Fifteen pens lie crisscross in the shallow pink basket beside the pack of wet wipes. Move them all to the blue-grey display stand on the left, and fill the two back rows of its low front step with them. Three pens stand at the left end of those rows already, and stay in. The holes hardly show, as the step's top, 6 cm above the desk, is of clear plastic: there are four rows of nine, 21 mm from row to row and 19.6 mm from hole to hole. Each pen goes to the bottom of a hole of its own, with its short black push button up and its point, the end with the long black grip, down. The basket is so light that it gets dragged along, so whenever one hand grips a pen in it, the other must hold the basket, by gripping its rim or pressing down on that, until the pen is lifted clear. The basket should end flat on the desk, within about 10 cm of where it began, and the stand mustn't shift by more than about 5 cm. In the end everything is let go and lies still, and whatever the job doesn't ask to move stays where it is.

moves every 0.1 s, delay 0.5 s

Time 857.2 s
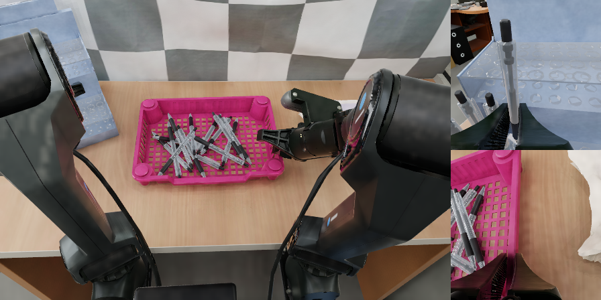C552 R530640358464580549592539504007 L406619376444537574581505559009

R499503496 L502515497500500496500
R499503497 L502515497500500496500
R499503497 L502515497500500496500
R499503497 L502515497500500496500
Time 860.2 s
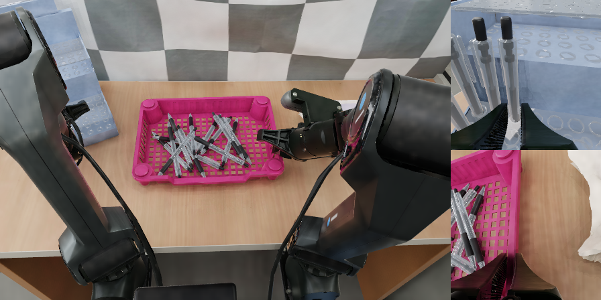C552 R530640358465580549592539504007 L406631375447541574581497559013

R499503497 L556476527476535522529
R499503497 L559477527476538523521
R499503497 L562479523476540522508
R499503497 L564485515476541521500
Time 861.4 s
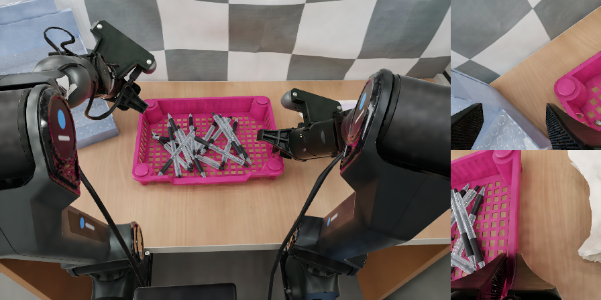C552 R530640358465580549592539504007 L453618382496572569574548454059

R499503497 L552512471476547507500
R499503497 L547510469476545505500
R499503497 L543509467477544504500
R499503497 L534505472481536502500
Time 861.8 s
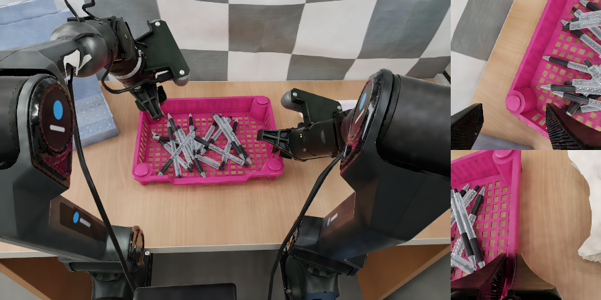C552 R530640358465580549592539504007 L471620377514588545533538414059

R499503497 L526503477485528500500
R499503497 L516501486491516499500
R499503497 L510500493495508499500
R499503497 L507499497498504498500
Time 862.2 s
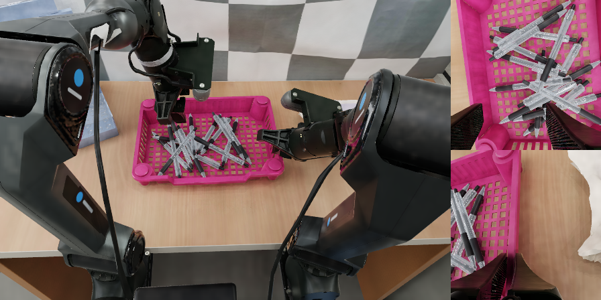C552 R530640358465580549592539504007 L486624368521597511483515402059

R499503497 L507499499498503498500
R499503497 L506499499498502498500
R499503497 L506499499
R499503497 L505500498
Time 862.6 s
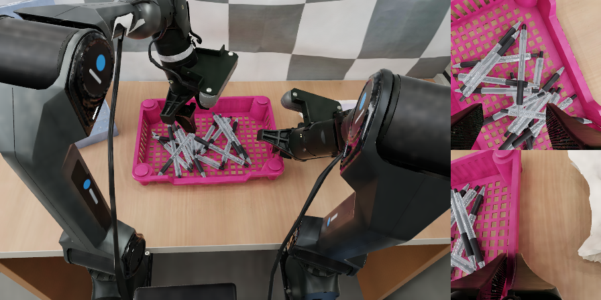C552 R530640358465580549592539504007 L491625363520598495462503407059

R499503497 L504500499
R499503497 L502500499
R499503497
R499503497
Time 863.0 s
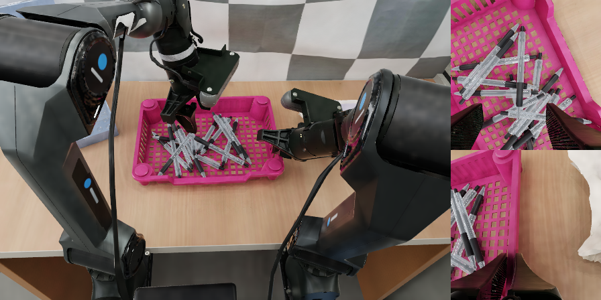C552 R530640358465580549592539504007 L491624363521598494462502408059

R499503497
R499503497 L508508496500500501460
R499503497 L517517492499500501460
R499503497 L521529490498500501475
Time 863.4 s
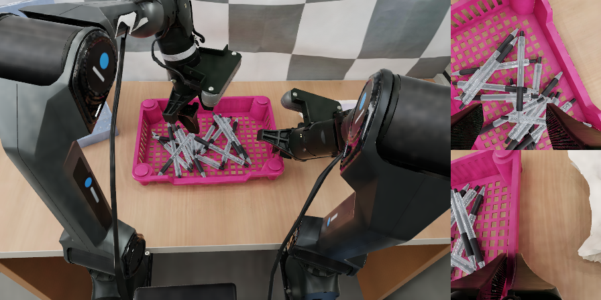C552 R530640358465580549592539504007 L492624363521597493461502408059

R499503497 L521538490498499500494
R499503497 L512539495
R499503497 L505537499
R499503497 L499530502
R499503497 L497524502
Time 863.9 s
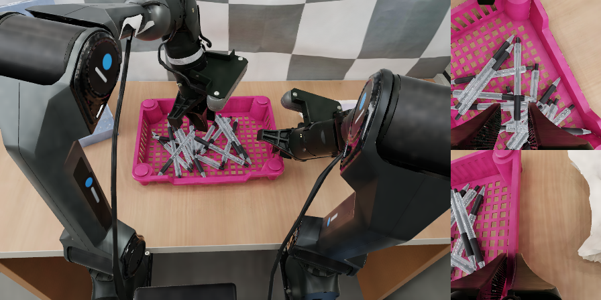C552 R530640358465580549592539504007 L496628360520597490458499409020

R499503497 L497514502
R499503497 L497508502
R499503497 L497504502
R499503497 L497504501
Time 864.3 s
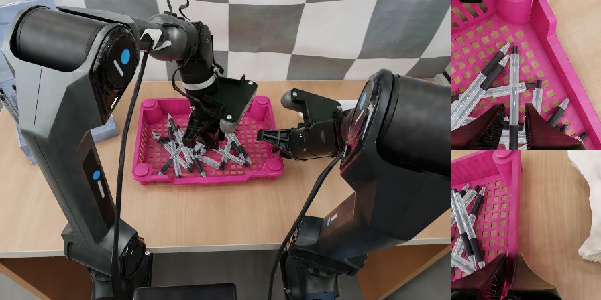C552 R530640358465580549592539504007 L500640358521597489459498409020

R499503497 L497504501
R499503497 L497504501
R499503497 L498503501
R499503497
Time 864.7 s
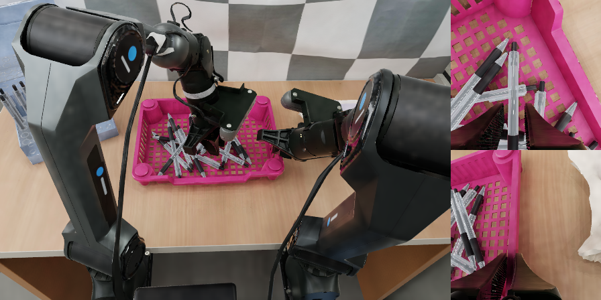C552 R530640358465580549592539504007 L500642359521597489458499409020

R499503497
R499503497
R499503497
R499503497 L500500500500500501487
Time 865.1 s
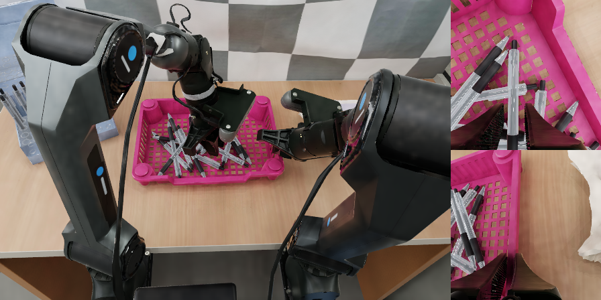C552 R530640358465580549592539504007 L499643359521597490459500409020

R499503497 L500500500500500501487
R499503497
R499503497
R499503497
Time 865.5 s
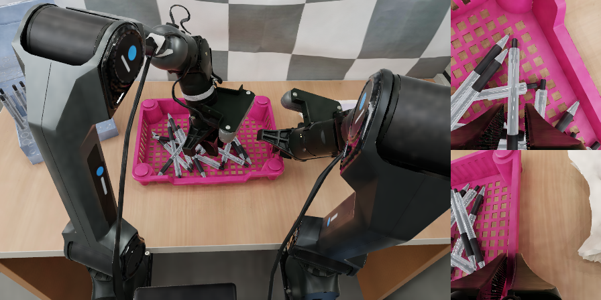C552 R530640358465580549592539504007 L499643359521597490459500409020

R499503497
R499503497 L500488501
R499503497 L500477502
R499503497 L499464501501500500500
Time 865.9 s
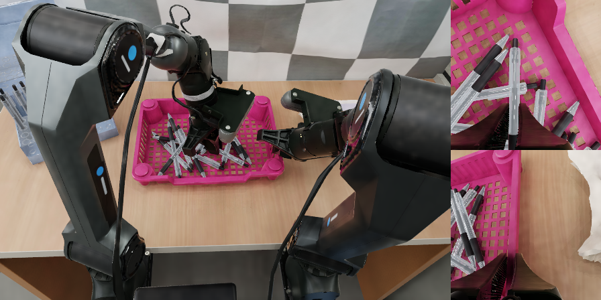C552 R530640358465580549592538504007 L499643359521597490459500409009

R499503497 L499455500
R499503497 L482459502501488498500
R499503497 L465466505500476497500
R499503497 L444479506501461495500
R499503497 L434490504501452494500
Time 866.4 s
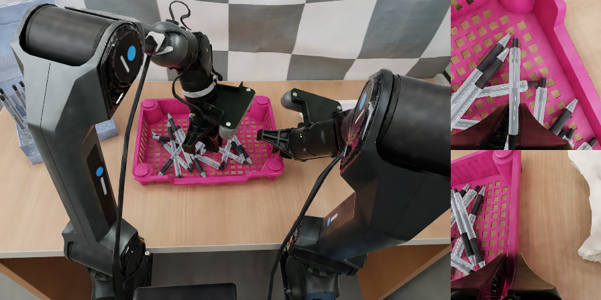C552 R530640358465580549592538504007 L499639359520597490460499408009

R499503497 L431498498502448493500
R499503497 L432501497504446493500
R499503497 L435502492506446494500
R499503497 L437502487506445495500
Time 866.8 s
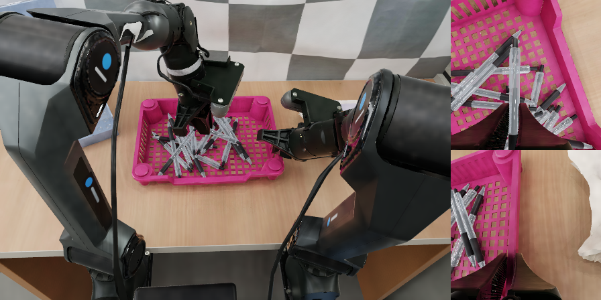C552 R530640358465580549592538504007 L489628362523597497481502402009

R499503497 L441503480506445495500
R499503497 L443504476507445495500
R499503497 L448506471507446496500
R499503497 L451507468507446497500
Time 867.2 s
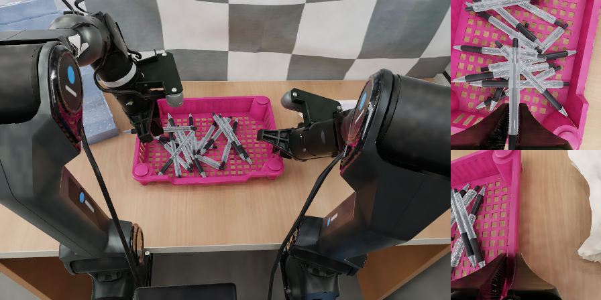C552 R530640358465580549592538504007 L465630359526596513541501409009

R499503497 L457508466507448497500
R499503497 L462508465508449498500
R499503497 L469508467507454499500
R499503497 L474508468507458500500
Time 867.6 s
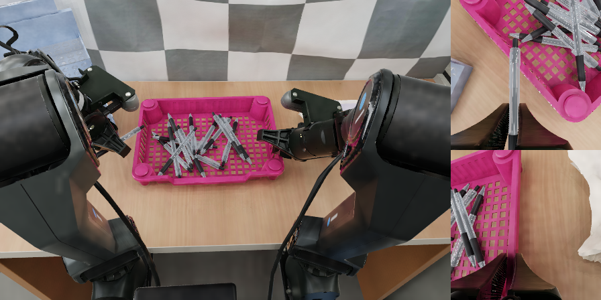C552 R530640358465580549592538504007 L445632351516594531587502451009

R499503497 L481516476506467500500
R499503497 L486524482505476501500
R499503497 L491524491503486502500
R499503497 L494521497502494502500
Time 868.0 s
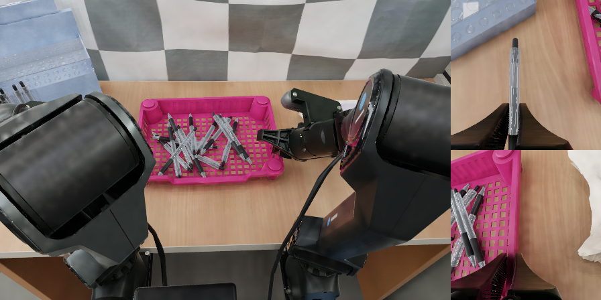C552 R530640358465580549592538504007 L433636338497592540600500507009

R499503497 L496515499501497502500
R499503497 L497511500
R499503497 L498506499
R499503497 L498503500
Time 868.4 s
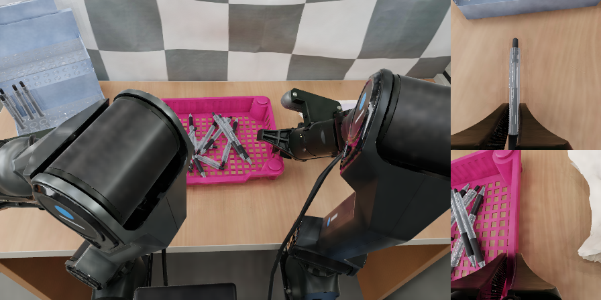C552 R530640358465580549592538504007 L428643331484590542593499537009

R499503497 L499501500500500501515
R499503497 L499501500500500500515
R499503497 L500501500500500500508
R499503497
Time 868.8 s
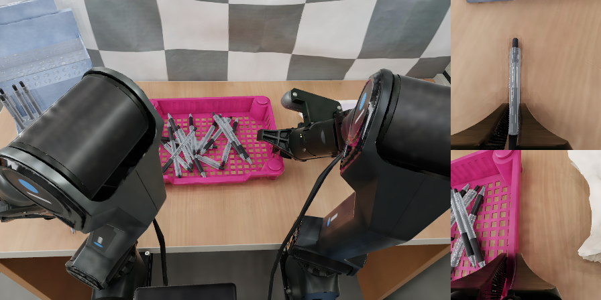C552 R530640358465580549592538504007 L428647331484590541592499539009

R499503497
R499503497
R499503497 L500500499499500499500
R499503497 L500500500498500499500
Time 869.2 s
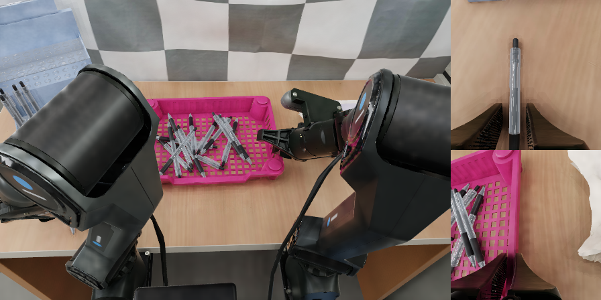C552 R530640358465580549592538504007 L428648331484590541592499539022

R499503497 L500499501495500498500
R499503497 L498497502493501498500
R499503497 L497497502491501497500
R499503497 L497498502490500497500
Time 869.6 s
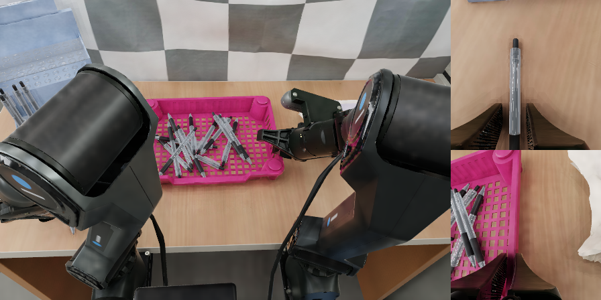C552 R530640358465580549592538504007 L427648331483589541592499539022

R499503496 L499499502489500495500
R499503497 L501499501487500494500
R499503497 L501500500482500492500
R499503497 L500500499478500491500
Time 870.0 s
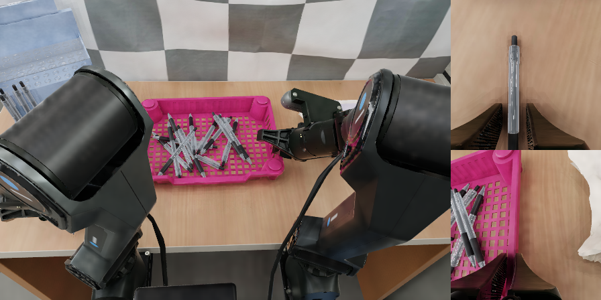C552 R530640358465580549592538504007 L427648331485592535592500539022

R499503497 L499500498473500490500
R499503497 L499499497470500489500
R499503497 L500497497471500490500
R499503497 L500497496472500491500
